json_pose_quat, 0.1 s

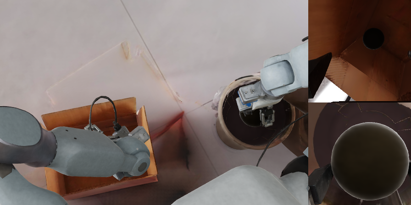R 216 -357 251, -9 -1 -100, 97 -21 -9, 91. L 370 142 253, 43 27 -86, -87 -12 -47, 100. Camera 121 63 1446, 22 -12 -97, -47 -88 0
{"right": {"position": [0.216, -0.357, 0.251], "rotation": [0.025, -0.776, -0.629, 0.038], "gripper": 0.091}, "left": {"position": [0.370, 0.142, 0.253], "rotation": [0.248, -0.743, 0.616, -0.083], "gripper": 0.100}}

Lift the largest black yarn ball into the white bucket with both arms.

{"right": {"position": [0.218, -0.359, 0.215], "rotation": [0.033, -0.779, -0.626, 0.014], "gripper": 0.052}, "left": {"position": [0.375, 0.163, 0.230], "rotation": [0.248, -0.745, 0.614, -0.077], "gripper": 0.101}}
